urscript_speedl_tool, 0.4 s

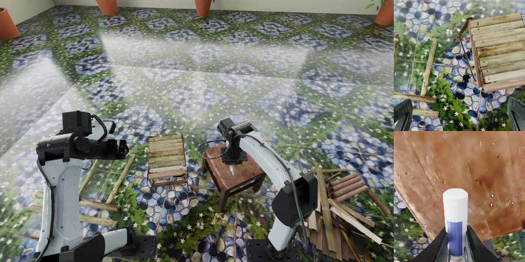R 139 691 358, 2 100 5, 100 -2 4, 17. L -326 538 337, 2 87 50, 100 -1 -3, 98. Camera 1002, -2 79 62, 100 2 0

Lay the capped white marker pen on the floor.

speedl(in_tool([-0.023, -0.031, -0.004, -0.01, 0.01, -0.11]), a=5) # right
rq_move(255) # right
speedl(in_tool([0.000, 0.000, 0.000, 0.00, 0.00, 0.00]), a=5) # left
rq_move(0) # left
